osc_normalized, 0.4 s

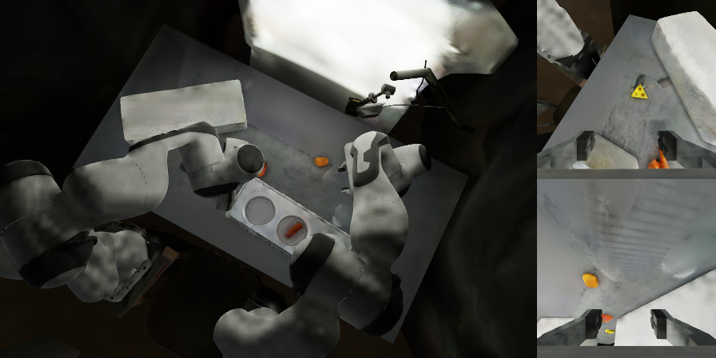R 524 -248 98, -34 50 -79, -81 -58 -2, 51. L 342 69 160, -15 30 -94, 92 38 -2, 67. Camera 212 -154 1340, 16 9 -98, 48 -88 0

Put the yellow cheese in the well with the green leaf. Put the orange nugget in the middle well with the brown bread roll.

[0.104, 0.202, -0.087, 0.078, 0.050, -0.012, -0.38, 0.017, 0.252, -0.224, 0.115, 0.068, 0.240, -0.74]
